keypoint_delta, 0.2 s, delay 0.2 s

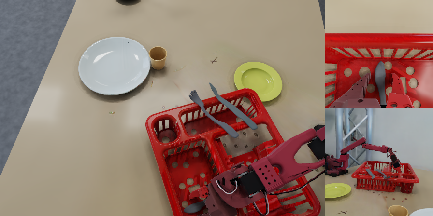R 71 553 48, -44 88 -19, -33 4 94, 31. Camera 568, 0 89 45, 100 0 0

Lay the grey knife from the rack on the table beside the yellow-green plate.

R500497500489502530510499471
